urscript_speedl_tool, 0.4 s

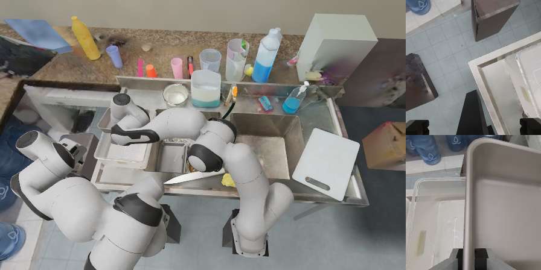R -428 966 584, -34 94 4, 11 0 99, 4. L -554 882 332, 0 100 0, 43 0 90, 78. Camera 1195, 0 87 50, 100 0 0

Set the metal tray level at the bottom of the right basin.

speedl(in_tool([-0.118, 0.015, -0.040, -0.01, 0.00, -0.01]), a=5) # right
rq_move(255) # right
speedl(in_tool([0.000, 0.000, 0.000, 0.00, 0.00, 0.00]), a=5) # left
rq_move(0) # left
